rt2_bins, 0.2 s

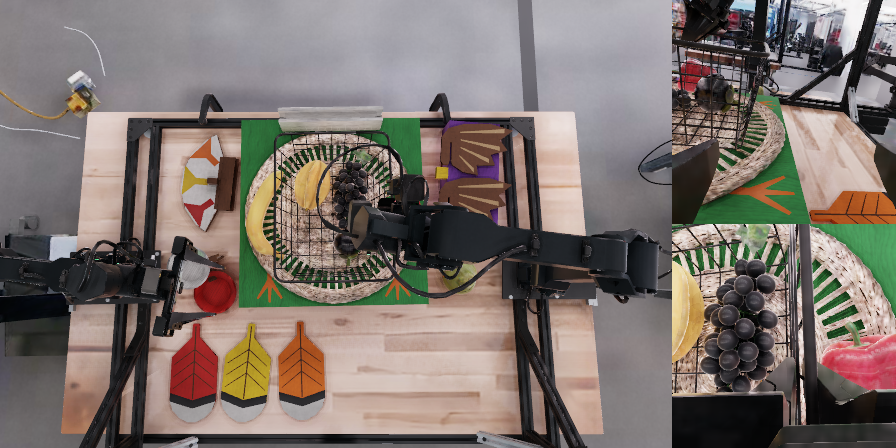R 127 -104 207, 46 19 -87, 2 -98 -21, 2. L -28 219 194, -11 -99 -3, -98 11 15, 80. Camera -2 -3 920, 13 -1 -99, 0 -100 1

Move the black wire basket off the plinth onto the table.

0 128 128 132 128 128 128 255 128 128 128 128 128 128 0
